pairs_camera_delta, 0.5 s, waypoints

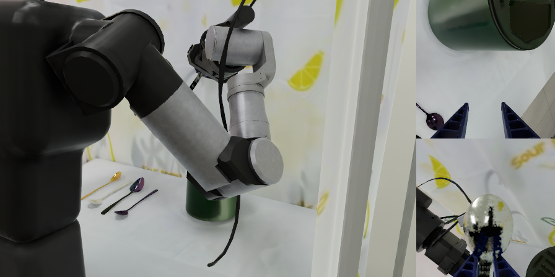R -15 -169 1144, -25 -3 97, 84 49 23, 17. L -135 -18 1247, 48 87 -12, 41 -34 -85, 36. Camera 634, 0 -94 -34

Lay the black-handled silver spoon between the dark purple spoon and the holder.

R: position x=-23 y=+0 z=-43 rotation rx=+8.7 ry=-19.7 rz=+10.8 grip=-17 | L: position x=+17 y=-64 z=-73 rotation rx=-9.2 ry=+15.3 rz=-9.2 grip=+1
